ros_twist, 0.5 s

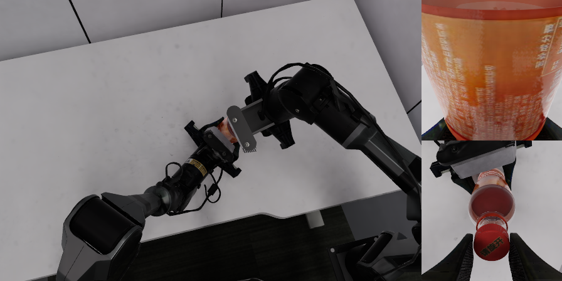R 305 -124 255, 28 16 -94, 91 27 32, 29. L 358 -92 82, 63 -70 -32, -77 -54 -34, 57. Camera 14 34 954, 35 -8 -93, -23 -97 0

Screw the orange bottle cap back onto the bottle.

right_twist: {linear: {x: 0.002, y: 0.004, z: -0.010}, angular: {x: 0.01, y: 0.00, z: -0.02}}
right_gripper: {position: 0.018}
left_twist: {linear: {x: 0.000, y: 0.000, z: 0.000}, angular: {x: 0.00, y: 0.00, z: 0.00}}
left_gripper: {position: 0.016}
